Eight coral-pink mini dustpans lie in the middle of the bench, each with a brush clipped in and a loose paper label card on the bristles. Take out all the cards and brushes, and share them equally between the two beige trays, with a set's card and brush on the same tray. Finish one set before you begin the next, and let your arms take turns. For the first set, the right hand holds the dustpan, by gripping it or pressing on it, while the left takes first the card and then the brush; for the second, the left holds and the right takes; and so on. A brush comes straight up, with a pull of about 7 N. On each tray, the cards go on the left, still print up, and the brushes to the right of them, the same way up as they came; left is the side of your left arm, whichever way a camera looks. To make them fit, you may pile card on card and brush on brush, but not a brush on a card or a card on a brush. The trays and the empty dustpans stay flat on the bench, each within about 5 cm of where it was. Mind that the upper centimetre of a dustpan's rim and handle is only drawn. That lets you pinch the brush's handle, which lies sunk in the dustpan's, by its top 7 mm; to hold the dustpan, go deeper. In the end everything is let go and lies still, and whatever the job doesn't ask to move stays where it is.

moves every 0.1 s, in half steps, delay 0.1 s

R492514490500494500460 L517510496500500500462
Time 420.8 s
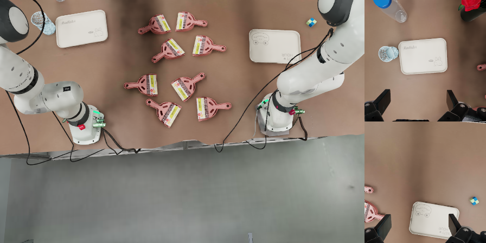C578 R609680486502600504599498515089e624632367 L349673461495600499599505510089e361630346

R483528479500488500460 L534518494500502498462
R470548463500480502463 L558530490500502498466
R463560451501474502474 L580538487500504498477
R460564440501472502484 L591542482503502497487
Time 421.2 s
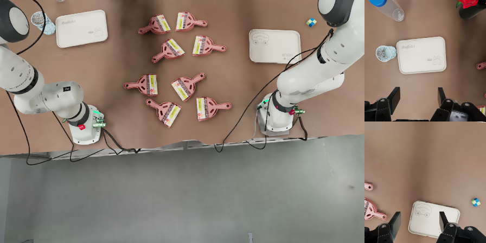C578 R607685484502600502598498520058e623631365 L353676461495600498600505509058e362630345

R457566433503470503494 L597542477503502497500
R458566429503470505500 L595540475503502495500
R459566427503470505500 L592540472503502495500
R461566428503470505500 L589540473503500495500
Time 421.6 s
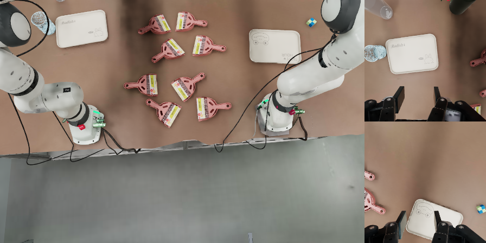C578 R600695478501600502594498534047e623629359 L366683459496600497600504506051e364629343

R460566430503470505500 L589542473503500495500
R460566430504470507500 L591542474503500495500
R458566431504470507500 L591542474503500495500
R460566432505470505500 L591542474503500495500
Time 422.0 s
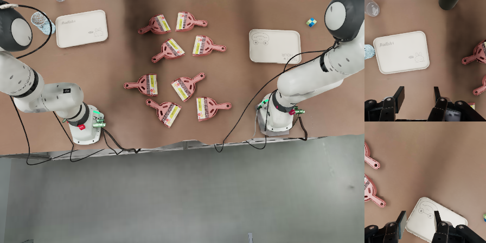C578 R594706469500600501588500548047e623627352 L379690457498600497600502504051e367629340

R459564434505470505500 L591542476503500495500
R459564434505470505500 L589542475503502495500
R459564436504470507500 L589540475503502495500
R459564436504470507500 L589540475503500495500
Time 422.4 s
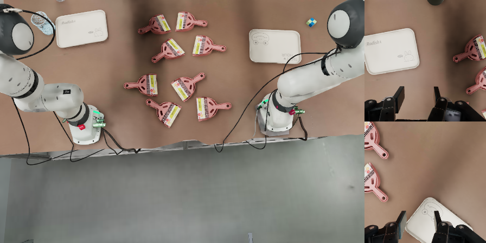C578 R587717461498600501580500561047e624626347 L392697454499600497600501501051e368628339

R461562436505470505500 L588540477503500495500
R460562438505470505500 L590540478503500495500
R458562438505470505500 L590540478504500493500
R458562440504470507500 L590540480504500493500
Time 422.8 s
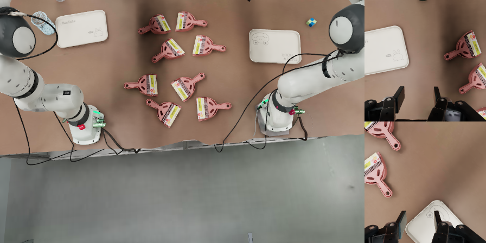C578 R581727453497600501569501572047e624626344 L405704451500600497600500499051e370628338

R460560440504470507500 L589542482502500492500
R460560440504470507500 L591542484501500494500
R459560442505470505500 L592544486501500494500
R459560442507470506500 L594546487501502494500
